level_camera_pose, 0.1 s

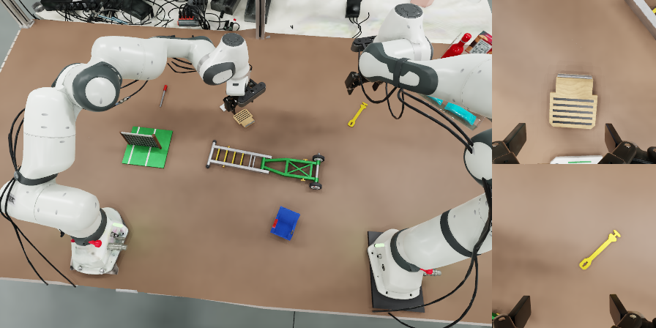R 421 930 681, 1 100 0, 98 -1 19, 88. L -6 1103 723, 8 99 -7, -78 2 -63, 88. Camera 1162, 1 92 39, 100 -1 0
R605733420501600500598499519088 L498776431508599493422502437088

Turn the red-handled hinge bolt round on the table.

L485771433506600493447497415088
